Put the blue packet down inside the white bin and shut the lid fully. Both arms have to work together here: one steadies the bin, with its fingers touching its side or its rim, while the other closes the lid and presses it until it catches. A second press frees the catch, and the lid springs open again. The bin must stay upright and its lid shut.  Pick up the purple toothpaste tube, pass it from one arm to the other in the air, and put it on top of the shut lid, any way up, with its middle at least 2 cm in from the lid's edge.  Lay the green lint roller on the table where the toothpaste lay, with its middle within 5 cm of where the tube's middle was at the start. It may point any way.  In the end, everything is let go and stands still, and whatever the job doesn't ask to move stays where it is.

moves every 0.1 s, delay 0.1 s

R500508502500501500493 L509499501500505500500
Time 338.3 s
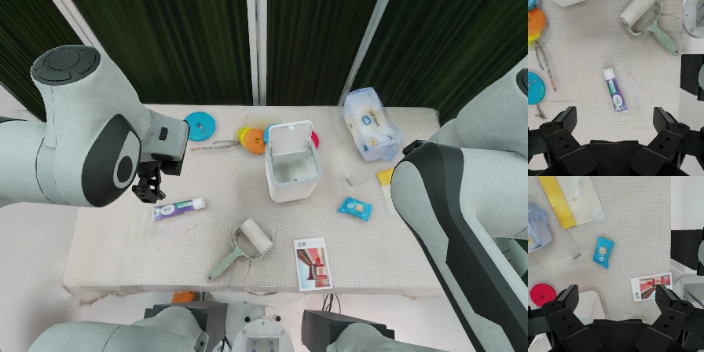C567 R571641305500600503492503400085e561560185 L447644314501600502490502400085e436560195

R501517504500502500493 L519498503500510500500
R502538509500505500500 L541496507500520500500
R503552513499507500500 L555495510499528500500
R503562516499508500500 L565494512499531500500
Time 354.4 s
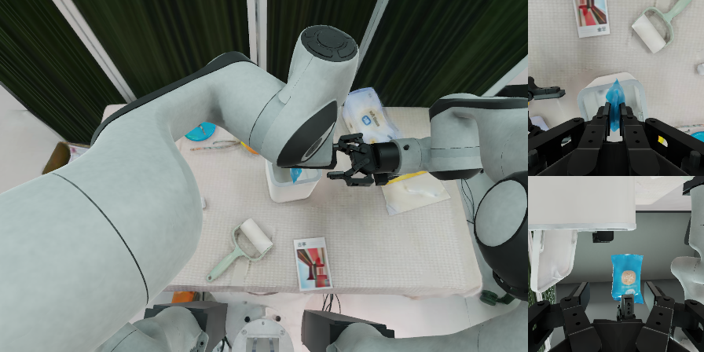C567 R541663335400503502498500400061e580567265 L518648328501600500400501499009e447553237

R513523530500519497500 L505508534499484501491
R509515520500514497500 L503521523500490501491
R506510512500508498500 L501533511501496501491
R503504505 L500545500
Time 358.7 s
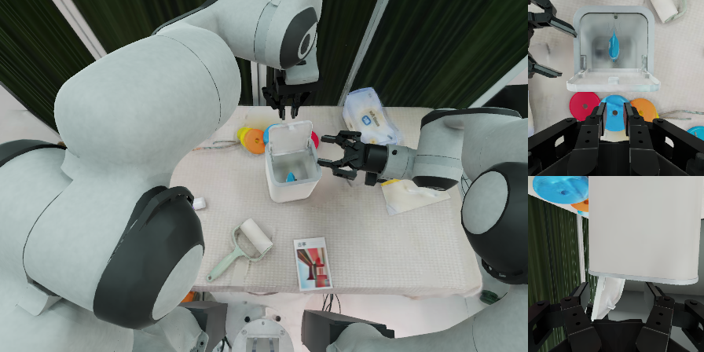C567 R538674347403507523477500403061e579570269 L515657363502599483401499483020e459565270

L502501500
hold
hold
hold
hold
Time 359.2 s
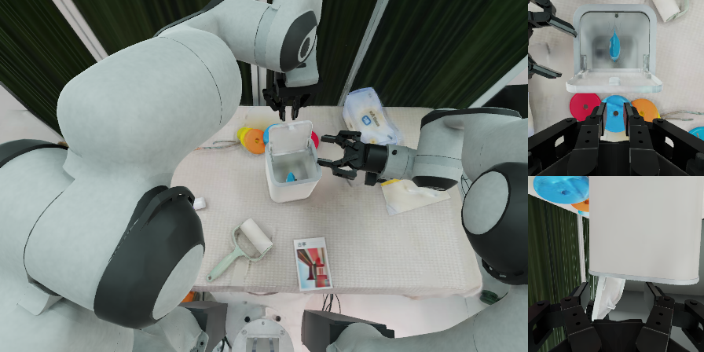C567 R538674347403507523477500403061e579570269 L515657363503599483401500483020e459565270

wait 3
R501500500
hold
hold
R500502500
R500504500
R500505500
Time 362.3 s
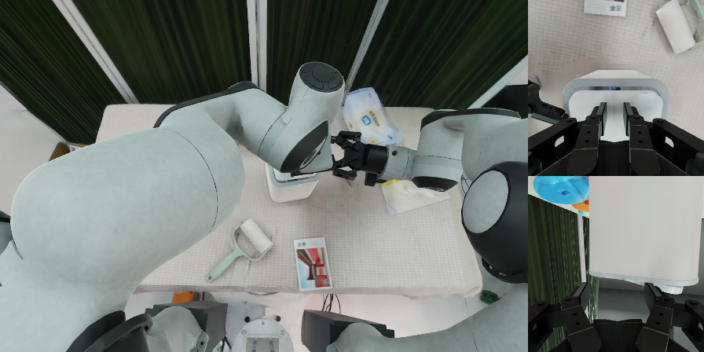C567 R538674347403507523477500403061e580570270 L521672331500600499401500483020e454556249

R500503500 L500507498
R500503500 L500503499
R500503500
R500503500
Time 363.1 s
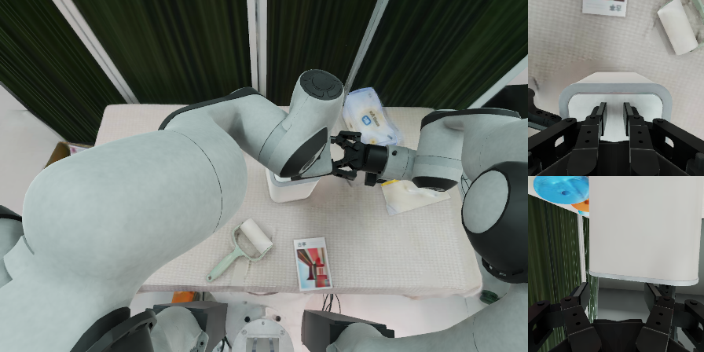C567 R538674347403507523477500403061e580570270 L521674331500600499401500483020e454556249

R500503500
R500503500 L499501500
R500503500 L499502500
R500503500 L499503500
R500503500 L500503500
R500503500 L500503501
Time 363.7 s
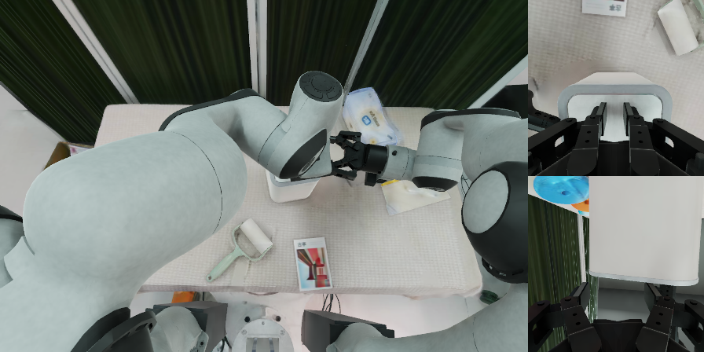C567 R538674347403507523477500403061e580570270 L521674331500600500401500483020e454556250

R500502500 L500504501
R500502500 L500504501
R500502500 L500504501
R500502500 L500504501
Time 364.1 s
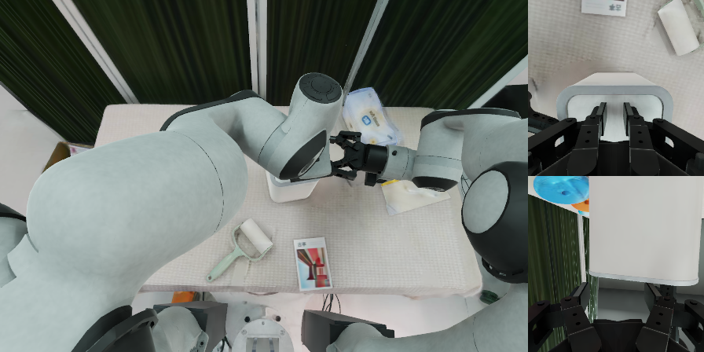C567 R538674347403507523477500403061e580570270 L521675331500600500401500483020e454556250

R500502500 L500505501
R500502500 L500506501
R500502500 L500500500
R500502500
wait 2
R500501500 L500493500
L500485500
L500480500
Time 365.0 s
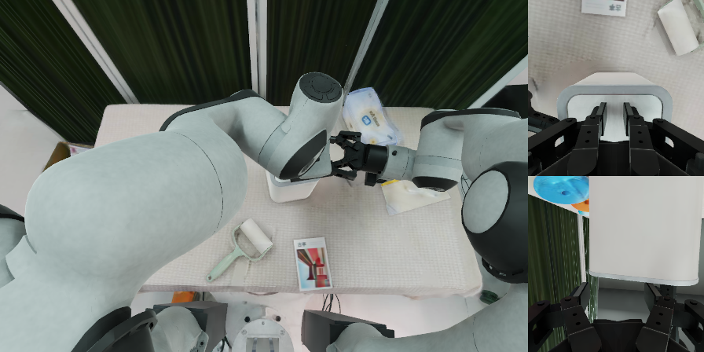C567 R538674347403507523477500403061e580570270 L521673331500600500401500483020e454555249

L500480500
L501490500
L501497500
hold
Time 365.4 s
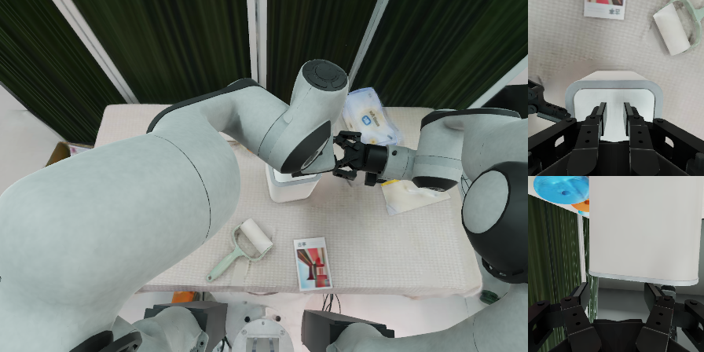C567 R538674347403507523477500403061e580570270 L520668330499600500402499483020e453555246

hold
hold
hold
hold
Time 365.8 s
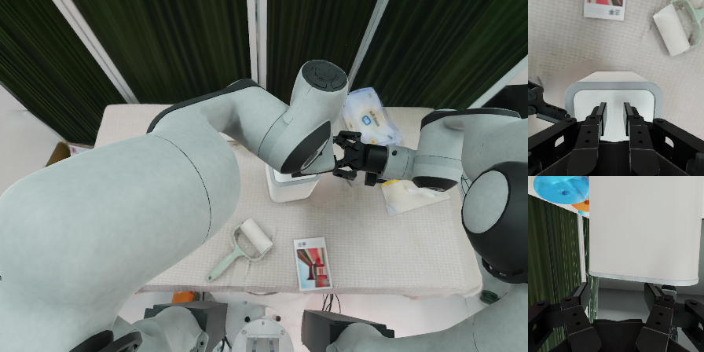C567 R538674347403507523477500403061e580570270 L520668330500600500401500483020e453555246

hold
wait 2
R503493500 L492499499500496499540
R506485499 L484498498500492498540
R505475497499498496500 L462495494500484497540
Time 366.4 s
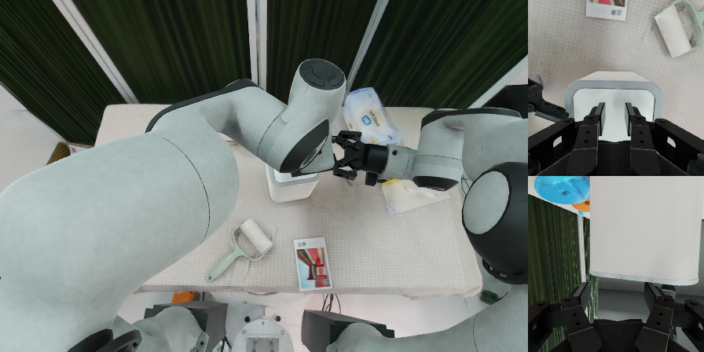C567 R539672348403508523477501403061e579568267 L518668331501600499403501477032e450554243

R501470495499495492500 L448492490500477496536
R493474496499493486500 L438492488500474495528
R488480497499492484500 L439493488500473495519
R487484497499492483500 L441498488499473495510
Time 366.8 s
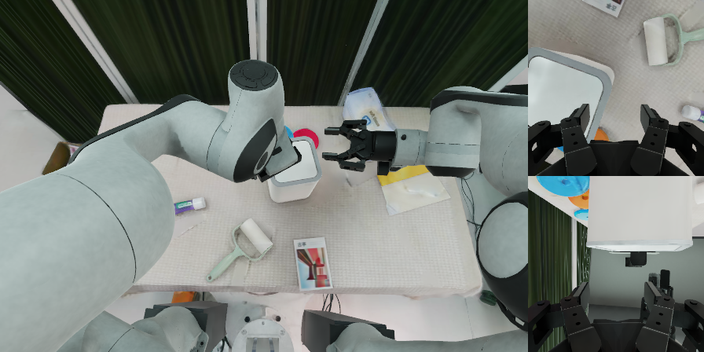C567 R537662346404526514487504401061e574561256 L494665327508600500419507441066e442552230

R488484497499492484500 L442501489499474495500
R489483498498492484500 L443509489499474495500
R488483497498491484500 L444514489498475496500
R488483498498491483500 L446520489498476496500
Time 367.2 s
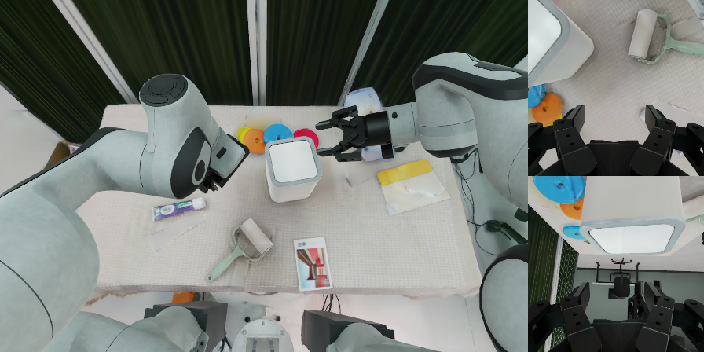C567 R532656345413549502500505400061e569557247 L469668322515599502449509414068e436553218

R488483497498492483500 L447523491498476496500
R489484497499492484500 L448529491497476496500
R490485497499492484500 L450532490496477496500
R494489498498495489500 L450535492496478497500
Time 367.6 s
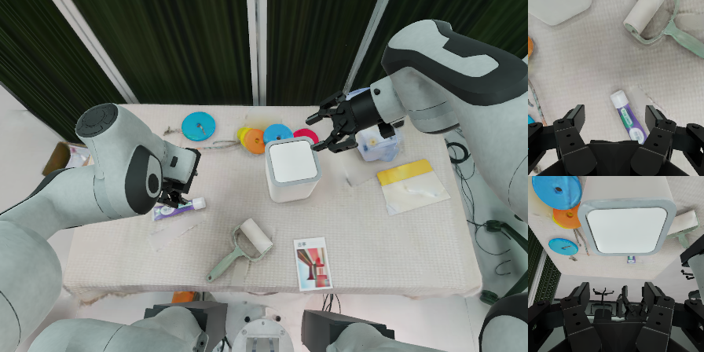C567 R527649345428569491514502401061e565555242 L446679318520598504485507401068e435553219

R496492499499497493500 L450536493497478497500
R501498498 L454538494497479497500
R501499499 L459539494497481497500
R500499498 L478539498498488498500
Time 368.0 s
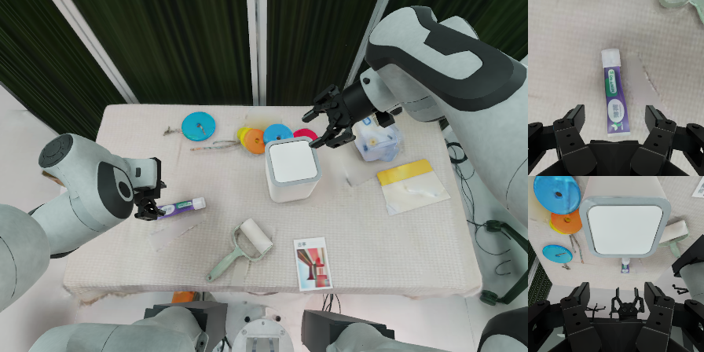C567 R526648345433573489517501401061e564555241 L425695315523597505518501402068e434553233

R500499498 L495538501499495499500
R500499498 L507527503
R500498499 L504518503
L501504502
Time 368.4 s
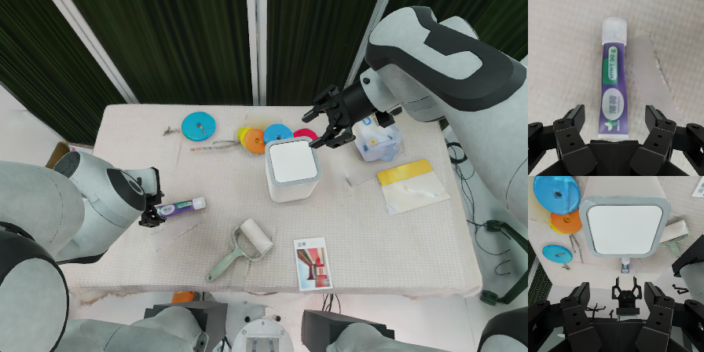C567 R526647344433573489517501401061e564555241 L425707315523597505522500402068e435554249

hold
hold
hold
hold
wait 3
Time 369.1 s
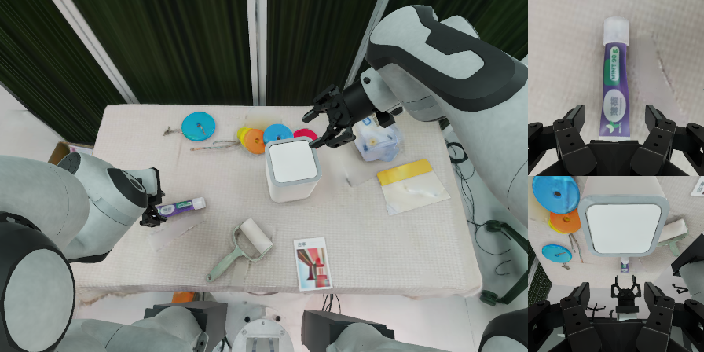C567 R526647344433573489517501401061e564554241 L425707315523597505522500402068e436555251

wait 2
L501506501
L502511501
L503517502
L504518503
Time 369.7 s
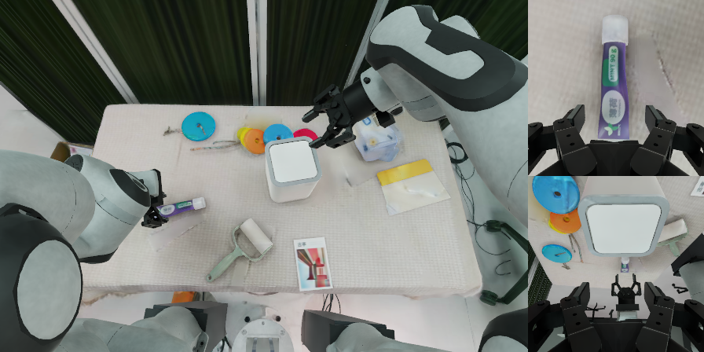C567 R526647344433573489517501401061e564554241 L426711315523597505522500402068e437556254

L504514503
L502509502
L501504502501500500460
L500503501501500500460
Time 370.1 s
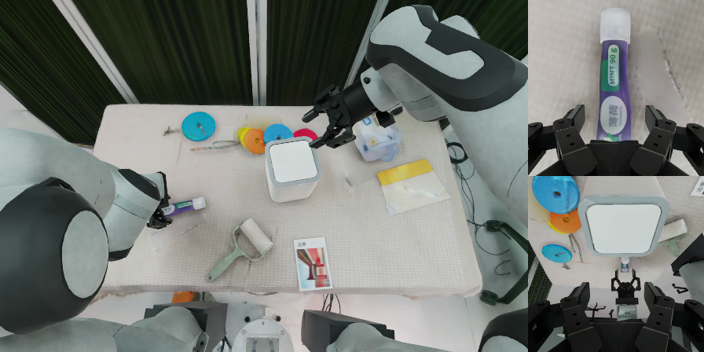C567 R526647344433573489517501401061e564554241 L427715316523597506522500402064e439558260

L501503500500500500460
L500502500500500499460
L500501501500500499460
L500501501500500499463
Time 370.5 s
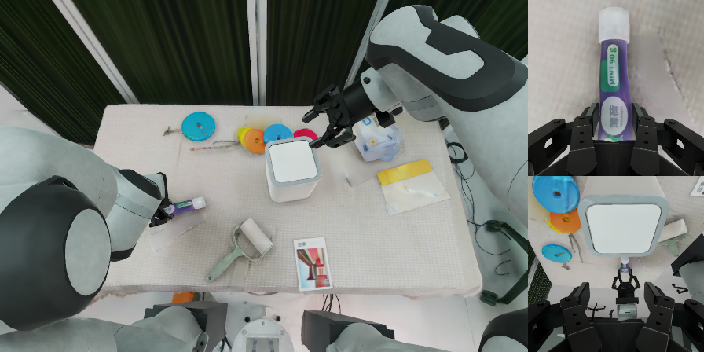C567 R526647344433573489517501401061e564555241 L427715316524597506522500402034e439558261

L500501501500500500466
L500501501500500500466
L500501501500500500466
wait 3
L500492500
L500483500
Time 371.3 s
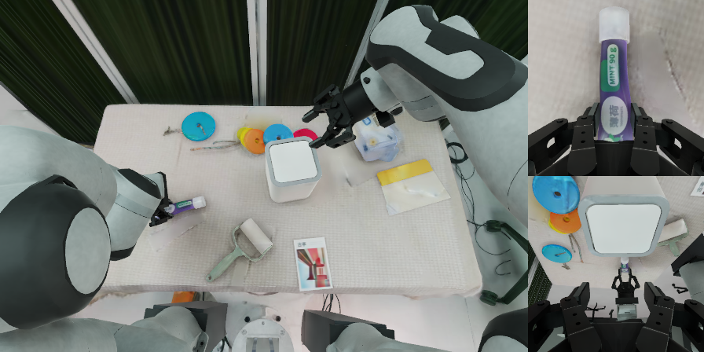C567 R526647344433573489517501401061e564555241 L427715316523597506522500402034e438557256

L507461502
L515447502
L528442506
L536448508500501500490
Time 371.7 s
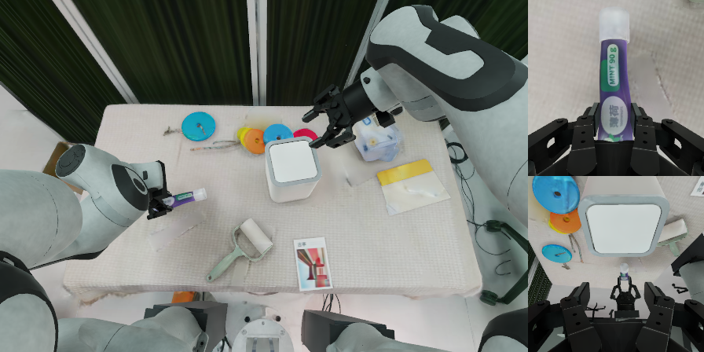C567 R526647344433573489517501401061e564555241 L433695318524597507522501402034e435553238

L542452511
L542452512499501501490
L541452512
L542455512499501500490
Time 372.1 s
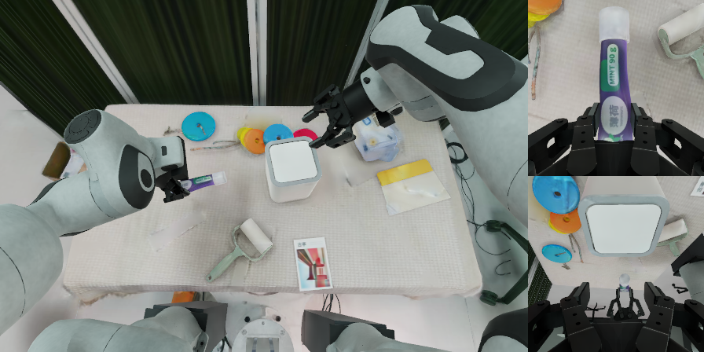C567 R526647344433573489517501401061e564555241 L451675324524597506520501402034e435553221

L546462513499502500490
L547466514
L551474516500501500490
L553480516
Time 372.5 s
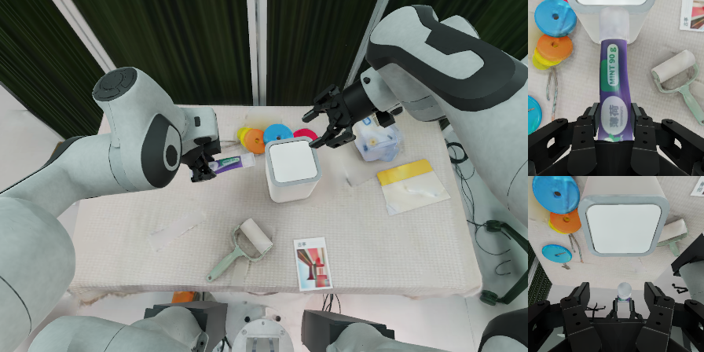C567 R526647344433573489517501401061e564555241 L472661330524597505517501401034e437553221

L557491518499501500490
L559496520
L551500518500501500490
L542500515
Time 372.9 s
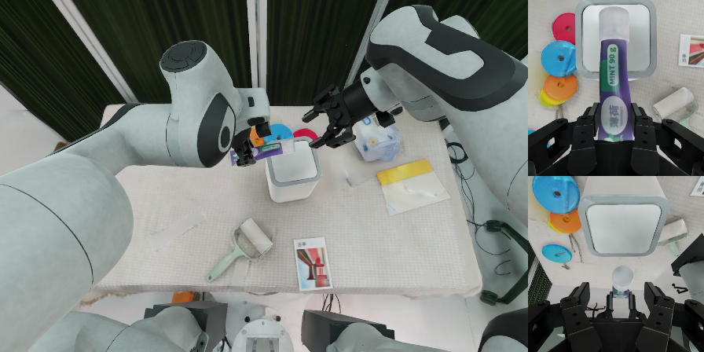C567 R526647344433573489517501401061e564555241 L497659338524597504515500401034e442552231

L524498509
L516498507
L504499503
hold
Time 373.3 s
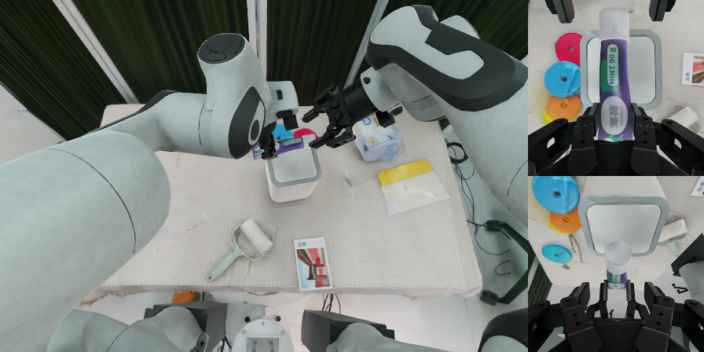C567 R526647344433573489517501401061e564555241 L504659340524597504515500401034e445553237

L498499500
L498499500
L498499500
L498499500
hold
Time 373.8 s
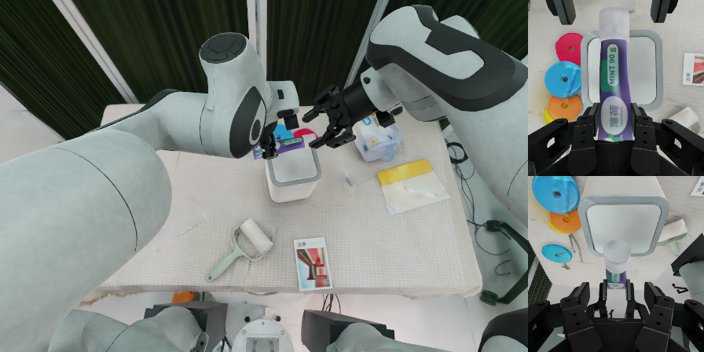C567 R526647344433573489517501401061e564555241 L504659340524597504515501401034e445553237

hold
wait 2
R493509499
R487517499
R479525499
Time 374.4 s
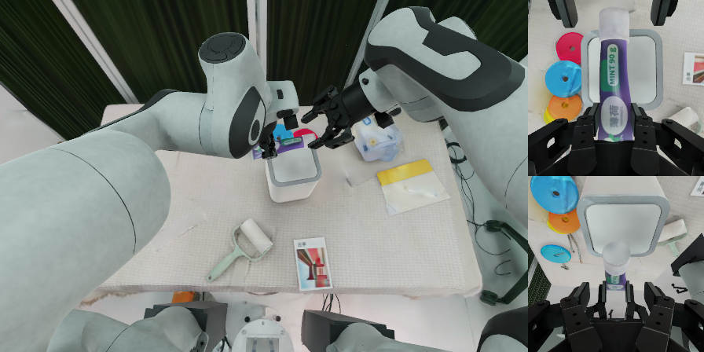C567 R524650344433573488517500401061e564555242 L504659340524597505515501401034e445553237

R477525499
R484517499
R491510499
R497503500500501501460
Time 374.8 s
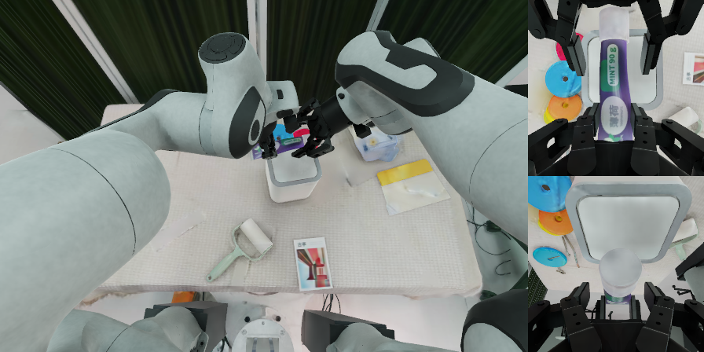C567 R517658343433573488517500401061e563556245 L504659340524597505515501401034e445553237

R498502500500501500460
R498501500500501500460
R499501500500500500460
R499500499500500500461
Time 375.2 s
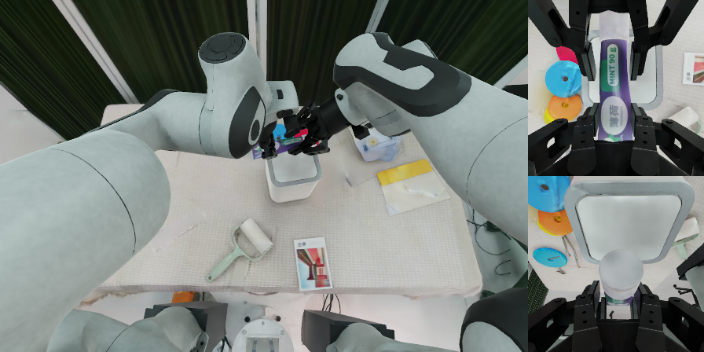C567 R516659343433573488517499401030e563556245 L504659341524597505515501401034e445553237

R500501501501500500470 L502499499
R500501501501501500474 L502499499
R500501501501501500474 L502499499
R500501501501500500474
